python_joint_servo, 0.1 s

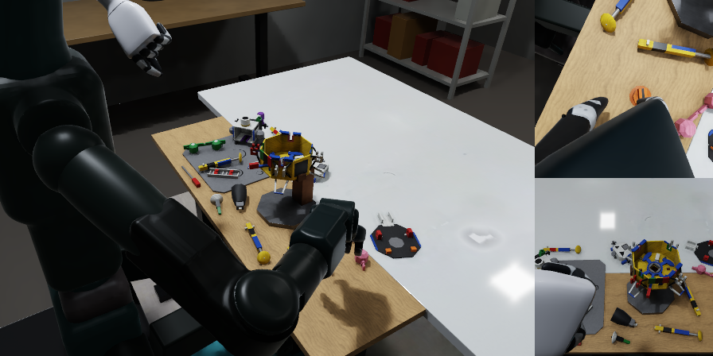R joints -36 -62 38 -2 -24 -17 44, 398 -292 71, -10 39 -92, 92 38 5, 34, tips -28 53 215, -22 103 208, -28 67 143, -46 80 131, -69 90 130. L joints -159 68 -130 -49 27 -20 8, 243 114 373, 38 -10 -92, -24 -97 0, 20, tips 8 74 218, 2 115 213, 16 74 153, 34 84 140, 58 94 142. Camera -34 -789 747, 42 69 -58, 85 -52 -1
right.servo_j([-0.635, -1.082, 0.658, -0.042, -0.426, -0.289, 0.771])
right.gripper.move(0.034)
right.move_thumb(-0.028, 0.053, 0.215)
right.move_index(-0.022, 0.103, 0.208)
right.move_middle(-0.028, 0.067, 0.143)
right.move_ring(-0.046, 0.080, 0.131)
right.move_little(-0.069, 0.090, 0.130)
left.servo_j([-2.776, 1.191, -2.276, -0.853, 0.472, -0.354, 0.140])
left.gripper.move(0.020)
left.move_thumb(0.008, 0.074, 0.218)
left.move_index(0.002, 0.115, 0.213)
left.move_middle(0.016, 0.074, 0.153)
left.move_ring(0.034, 0.084, 0.140)
left.move_little(0.058, 0.094, 0.142)

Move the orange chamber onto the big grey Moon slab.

right.servo_j([-0.691, -1.036, 0.705, -0.058, -0.513, -0.257, 0.818])
right.gripper.move(0.031)
left.servo_j([-2.778, 1.188, -2.277, -0.852, 0.467, -0.354, 0.138])
left.gripper.move(0.027)
left.move_thumb(0.008, 0.075, 0.217)
left.move_index(0.002, 0.114, 0.213)
